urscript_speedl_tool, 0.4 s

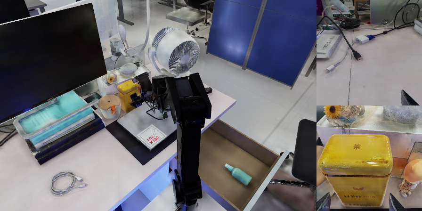R -96 585 735, -64 38 67, 73 1 68, 58. L -502 581 73, -60 19 77, 79 1 61, 87. Camera 921, 0 67 75, 100 0 0

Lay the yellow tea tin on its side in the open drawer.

speedl(in_tool([0.000, -0.005, 0.015, -0.02, 0.00, 0.01]), a=5) # right
rq_move(1) # right
speedl(in_tool([0.000, 0.000, 0.000, 0.00, 0.00, 0.00]), a=5) # left
rq_move(0) # left
